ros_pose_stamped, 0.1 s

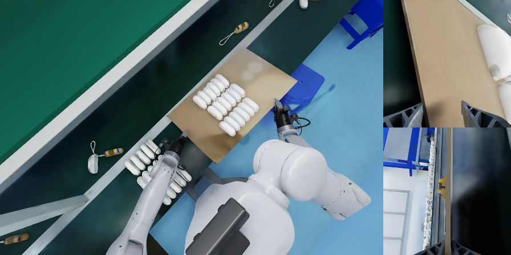R 78 -585 71, 78 -60 -15, -19 1 -98, 3. L 301 -146 36, 29 -82 -50, -10 -55 83, 27. Camera 164 -44 927, 15 -16 -98, -73 -69 0
right_pose: {position: {x: 0.0778, y: -0.5849, z: 0.0709}, orientation: {x: -0.372, y: 0.662, z: -0.599, w: 0.255}}
right_gripper: {position: 0.0030}
left_pose: {position: {x: 0.3015, y: -0.1465, z: 0.0355}, orientation: {x: 0.866, y: 0.025, z: 0.155, w: 0.475}}
left_gripper: {position: 0.0272}

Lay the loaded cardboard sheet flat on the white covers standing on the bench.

right_pose: {position: {x: 0.0779, y: -0.5848, z: 0.0708}, orientation: {x: -0.372, y: 0.662, z: -0.599, w: 0.255}}
right_gripper: {position: 0.0000}
left_pose: {position: {x: 0.3015, y: -0.1464, z: 0.0354}, orientation: {x: 0.866, y: 0.025, z: 0.155, w: 0.475}}
left_gripper: {position: 0.0218}
